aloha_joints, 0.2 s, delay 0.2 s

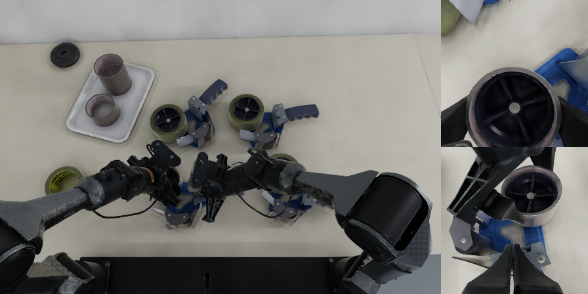R joints 47 102 -47 79 28 -97, 192 49 81, 1 65 -76, 97 -20 -16, 2. L joints -36 90 -33 0 18 9, 231 136 51, 26 -19 -95, -69 -73 -4, 82. Camera -4 -14 850, 38 1 -93, -2 -100 -1
[-0.627, 1.567, -0.567, 0.003, 0.309, 0.156, 0.82, 0.821, 1.784, -0.821, 1.378, 0.480, -1.697, 0.02]

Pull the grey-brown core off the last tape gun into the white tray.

[-0.626, 1.560, -0.575, 0.006, 0.318, 0.149, 0.71, 0.817, 1.793, -0.809, 1.353, 0.483, -1.679, 0.02]
